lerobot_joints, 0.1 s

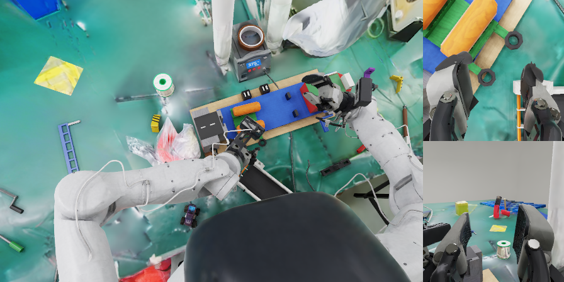R joints -58 -36 47 -59 -77 -57 -88, 441 -307 300, 36 77 53, 91 -41 -1, 46. L joints 10 -80 22 -96 3 35 -17, 356 -143 106, 38 -57 -73, -81 -59 4, 46. Camera 193 25 1044, 21 -5 -98, -25 -97 0
{"right_j1.pos": -57.7, "right_j2.pos": -35.7, "right_j3.pos": 47.0, "right_j4.pos": -58.7, "right_j5.pos": -77.0, "right_j6.pos": -57.3, "right_j7.pos": -87.6, "right_grip.pos": 38, "left_j1.pos": 9.7, "left_j2.pos": -80.2, "left_j3.pos": 21.9, "left_j4.pos": -96.0, "left_j5.pos": 2.7, "left_j6.pos": 34.7, "left_j7.pos": -16.7, "left_grip.pos": 38}

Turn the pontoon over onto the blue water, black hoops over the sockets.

{"right_j1.pos": -57.7, "right_j2.pos": -35.7, "right_j3.pos": 47.0, "right_j4.pos": -58.7, "right_j5.pos": -77.0, "right_j6.pos": -57.3, "right_j7.pos": -87.6, "right_grip.pos": 38, "left_j1.pos": 3.6, "left_j2.pos": -81.6, "left_j3.pos": 21.2, "left_j4.pos": -91.2, "left_j5.pos": 2.3, "left_j6.pos": 22.0, "left_j7.pos": -21.8, "left_grip.pos": 38}
